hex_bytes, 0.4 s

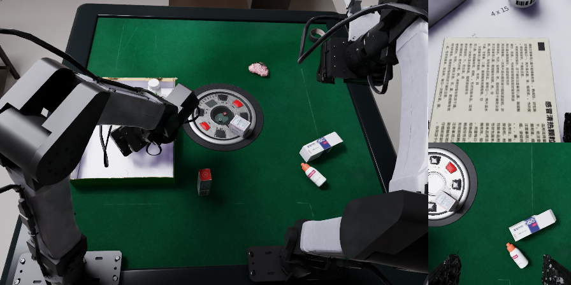R 258 414 411, -2 90 44, 100 1 1, 59. L -159 673 448, -53 71 47, 68 2 73, 93. Camera 704, 6 85 52, 100 -7 0

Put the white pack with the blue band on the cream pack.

7AF8709AF77A7FFA4763198A77B65C7457B97FA000
